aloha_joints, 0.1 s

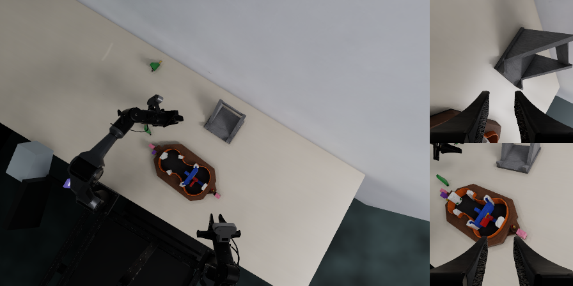R joints 6 54 -46 31 54 -25, 225 -183 244, 49 48 -72, 42 -86 -29, 29. L joints -2 119 -87 -51 48 -13, 489 164 135, 39 -57 -72, 52 -51 69, 30. Camera 399 -84 1314, 7 5 -100, 50 -86 -1
[-0.034, 2.075, -1.519, -0.899, 0.835, -0.232, 0.30, 0.104, 0.943, -0.799, 0.539, 0.949, -0.441, 0.29]

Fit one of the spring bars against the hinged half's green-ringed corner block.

[0.013, 2.111, -1.530, -0.997, 0.783, -0.335, 0.29, 0.104, 0.943, -0.799, 0.539, 0.949, -0.441, 0.30]
